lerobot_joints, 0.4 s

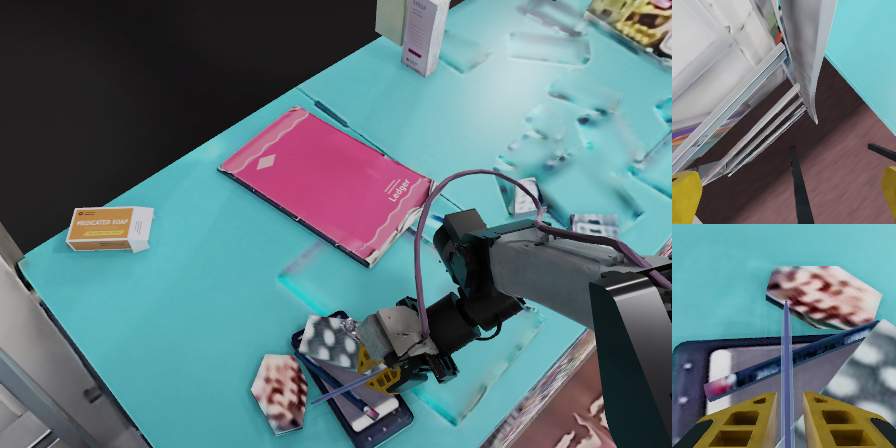R joints 12 132 89 -52 -55 -106, 362 -93 30, -23 79 -57, 92 36 14, 13. L joints 12 78 97 -84 6 11, 273 351 307, 43 -1 -90, -1 -100 1, 94. Camera 68 -33 698, 61 -4 -79, -7 -100 0
{"right_j1.pos": 12.2, "right_j2.pos": 132.4, "right_j3.pos": 88.5, "right_j4.pos": -51.9, "right_j5.pos": -55.3, "right_j6.pos": -106.3, "right_grip.pos": 14, "left_j1.pos": 11.8, "left_j2.pos": 77.7, "left_j3.pos": 97.0, "left_j4.pos": -84.3, "left_j5.pos": 5.7, "left_j6.pos": 10.8, "left_grip.pos": 100}

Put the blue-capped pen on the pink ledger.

{"right_j1.pos": 12.2, "right_j2.pos": 132.4, "right_j3.pos": 88.6, "right_j4.pos": -51.9, "right_j5.pos": -55.2, "right_j6.pos": -106.2, "right_grip.pos": 0, "left_j1.pos": 11.8, "left_j2.pos": 77.7, "left_j3.pos": 97.0, "left_j4.pos": -84.3, "left_j5.pos": 5.7, "left_j6.pos": 10.8, "left_grip.pos": 100}
